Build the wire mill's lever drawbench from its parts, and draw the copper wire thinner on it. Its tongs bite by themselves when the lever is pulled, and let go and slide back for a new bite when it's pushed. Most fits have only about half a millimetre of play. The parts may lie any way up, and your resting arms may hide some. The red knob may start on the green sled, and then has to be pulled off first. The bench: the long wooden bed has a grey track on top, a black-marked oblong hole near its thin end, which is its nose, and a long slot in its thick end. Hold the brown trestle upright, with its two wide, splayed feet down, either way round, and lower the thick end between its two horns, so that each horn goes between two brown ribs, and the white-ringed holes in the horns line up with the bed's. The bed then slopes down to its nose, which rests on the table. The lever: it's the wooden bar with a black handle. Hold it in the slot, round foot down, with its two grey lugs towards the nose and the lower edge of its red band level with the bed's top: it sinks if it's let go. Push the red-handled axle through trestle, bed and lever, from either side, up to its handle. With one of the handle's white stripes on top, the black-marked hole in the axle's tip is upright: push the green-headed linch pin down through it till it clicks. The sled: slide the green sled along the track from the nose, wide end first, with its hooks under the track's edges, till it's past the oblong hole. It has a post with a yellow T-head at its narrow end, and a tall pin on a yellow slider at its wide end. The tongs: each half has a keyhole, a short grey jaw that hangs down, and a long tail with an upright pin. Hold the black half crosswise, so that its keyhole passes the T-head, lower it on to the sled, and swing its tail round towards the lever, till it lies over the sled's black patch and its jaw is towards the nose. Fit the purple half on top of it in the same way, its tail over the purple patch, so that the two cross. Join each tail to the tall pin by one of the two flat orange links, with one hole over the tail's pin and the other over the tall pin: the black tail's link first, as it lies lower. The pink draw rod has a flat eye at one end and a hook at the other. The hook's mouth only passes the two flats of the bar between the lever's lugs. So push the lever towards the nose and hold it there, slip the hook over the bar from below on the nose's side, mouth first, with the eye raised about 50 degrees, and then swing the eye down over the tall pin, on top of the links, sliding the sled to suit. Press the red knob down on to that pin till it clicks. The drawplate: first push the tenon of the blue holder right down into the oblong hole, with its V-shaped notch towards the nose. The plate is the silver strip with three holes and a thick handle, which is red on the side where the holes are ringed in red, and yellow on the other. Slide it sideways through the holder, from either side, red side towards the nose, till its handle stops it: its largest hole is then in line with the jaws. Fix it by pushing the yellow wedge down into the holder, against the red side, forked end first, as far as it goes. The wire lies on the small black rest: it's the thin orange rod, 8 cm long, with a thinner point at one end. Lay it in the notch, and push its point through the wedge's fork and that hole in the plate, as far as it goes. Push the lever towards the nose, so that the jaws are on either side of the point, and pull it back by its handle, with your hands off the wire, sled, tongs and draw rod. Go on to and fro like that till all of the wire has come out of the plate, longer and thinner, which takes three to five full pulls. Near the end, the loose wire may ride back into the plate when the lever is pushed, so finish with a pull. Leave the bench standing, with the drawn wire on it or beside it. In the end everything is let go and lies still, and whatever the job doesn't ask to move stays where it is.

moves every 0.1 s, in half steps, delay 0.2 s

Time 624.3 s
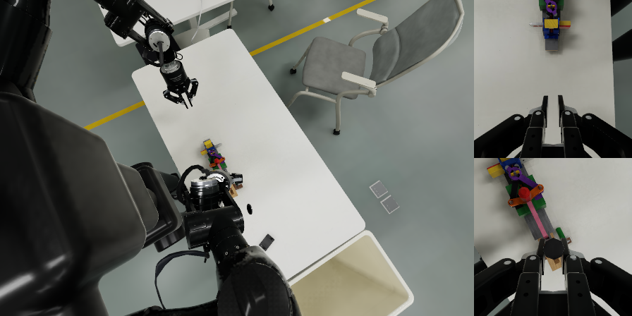C576 R490667278510595531599489501020e507561221 L454672346511595472590502544016e418556359

R506500483507500505490
R510498474511502508490e510488460
R512498470514502510490e511488452
R513498464516502510490
